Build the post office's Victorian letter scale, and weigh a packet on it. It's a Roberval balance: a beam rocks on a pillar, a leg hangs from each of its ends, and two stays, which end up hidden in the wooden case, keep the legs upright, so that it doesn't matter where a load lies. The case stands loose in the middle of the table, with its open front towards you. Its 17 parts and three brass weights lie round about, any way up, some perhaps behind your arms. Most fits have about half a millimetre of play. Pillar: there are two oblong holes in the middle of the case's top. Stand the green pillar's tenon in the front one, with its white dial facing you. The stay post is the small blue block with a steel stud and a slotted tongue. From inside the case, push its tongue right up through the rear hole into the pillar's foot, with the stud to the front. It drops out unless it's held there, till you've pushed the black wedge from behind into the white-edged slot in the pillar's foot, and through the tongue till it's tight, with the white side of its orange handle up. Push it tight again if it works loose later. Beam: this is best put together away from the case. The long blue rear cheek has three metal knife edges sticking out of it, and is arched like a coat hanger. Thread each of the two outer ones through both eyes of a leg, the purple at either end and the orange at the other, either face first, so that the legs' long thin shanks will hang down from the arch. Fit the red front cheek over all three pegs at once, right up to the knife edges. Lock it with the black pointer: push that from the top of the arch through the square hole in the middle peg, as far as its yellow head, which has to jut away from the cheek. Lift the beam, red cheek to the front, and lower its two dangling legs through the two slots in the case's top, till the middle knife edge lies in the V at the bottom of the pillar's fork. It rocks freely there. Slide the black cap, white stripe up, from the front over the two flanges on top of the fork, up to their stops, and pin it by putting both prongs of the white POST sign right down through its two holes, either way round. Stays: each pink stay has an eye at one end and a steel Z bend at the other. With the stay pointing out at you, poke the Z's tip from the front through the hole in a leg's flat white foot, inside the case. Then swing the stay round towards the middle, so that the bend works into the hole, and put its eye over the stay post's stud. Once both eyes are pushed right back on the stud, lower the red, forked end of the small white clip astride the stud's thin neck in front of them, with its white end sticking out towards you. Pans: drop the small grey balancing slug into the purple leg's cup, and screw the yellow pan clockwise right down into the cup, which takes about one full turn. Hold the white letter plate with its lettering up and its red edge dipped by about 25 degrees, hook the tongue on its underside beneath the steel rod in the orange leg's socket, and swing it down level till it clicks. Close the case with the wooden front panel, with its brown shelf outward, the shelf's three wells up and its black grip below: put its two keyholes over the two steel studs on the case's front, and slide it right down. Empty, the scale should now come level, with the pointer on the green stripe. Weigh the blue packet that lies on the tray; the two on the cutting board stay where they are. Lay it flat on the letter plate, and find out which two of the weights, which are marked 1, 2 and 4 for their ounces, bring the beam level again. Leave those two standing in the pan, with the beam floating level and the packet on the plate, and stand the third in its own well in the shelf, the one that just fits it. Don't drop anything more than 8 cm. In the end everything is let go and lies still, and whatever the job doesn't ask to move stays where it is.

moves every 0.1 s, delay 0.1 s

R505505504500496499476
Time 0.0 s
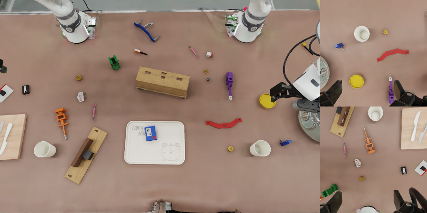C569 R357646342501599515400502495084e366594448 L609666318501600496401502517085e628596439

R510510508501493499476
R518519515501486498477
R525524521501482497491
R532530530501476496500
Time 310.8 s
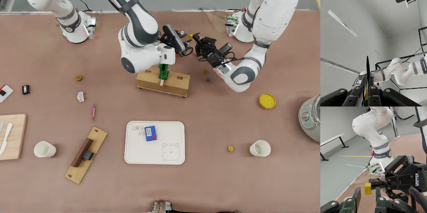C569 R532691410569537562555529421026e410609442 L539696417430463561453588500004e606615415

R498498500
R498498500
R498498500
R500499503
R502500505
R504500507
R505502508500501501500
R505503507
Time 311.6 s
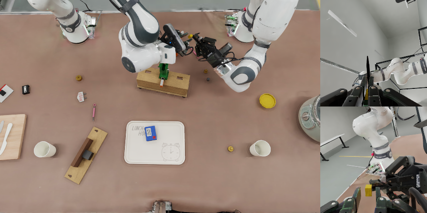C569 R532691411569536562555530422026e411609443 L539696417430463561453588500004e606615415

R505503506
R503503504
R501502502
R499502501
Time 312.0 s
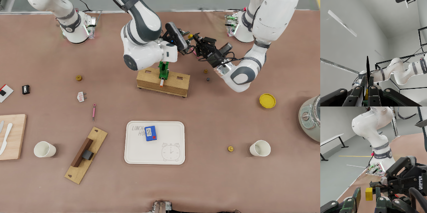C569 R534691412569537562554530421026e411609444 L539696417430463561453588500004e606615415

R499502500
R499502500
R499502500
R499502500
R499502500
R499502501
R499502501
R499501502
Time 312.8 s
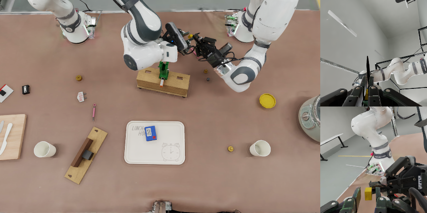C569 R534692412570537561554530421026e411609444 L539696417430463561453588500004e606615415

R499501502
R499501502
R499501502
R499501502
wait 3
R499498500
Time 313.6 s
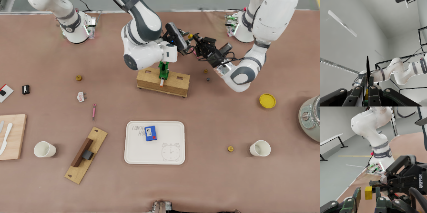C569 R534692413570537561553530421026e411609444 L539696417430463561453588500004e606615415

R499498499
R499498499
R499498499
R499498499
R499498499
R499498499
R499498500
R499498500
R499498501
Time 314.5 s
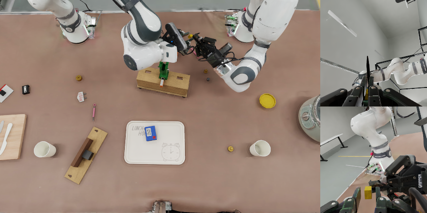C569 R534692412570537561553530421026e411609443 L539696417430463561453588500004e606615415

R499498501
R499498501
R499498501499499499500
R499498501
R499498501
R499498501
R499498501
R499498501
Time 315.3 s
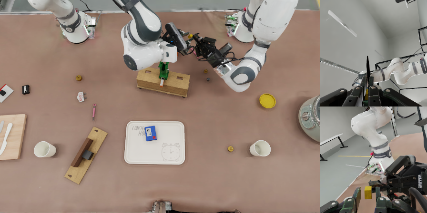C569 R534692412570537561554529421026e411609443 L539696417430463561453588500004e606615415

R499498501
R499498501
hold
hold
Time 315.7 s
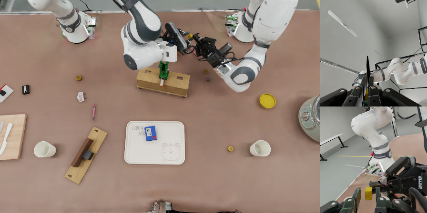C569 R534692412570537561554529421026e411608444 L539696417430463561453588500004e606615415

hold
hold
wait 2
R499501501500500501474
R499501501500500501474
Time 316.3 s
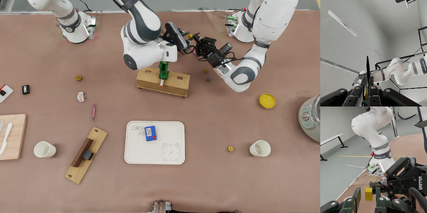C569 R534691412570537561554529421025e411608444 L539696417430463561453588500004e606615415

R499501501500500501475
R499501501500500501488
R499501500500500501489
R499501500500500501489
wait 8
L500500500500500500514
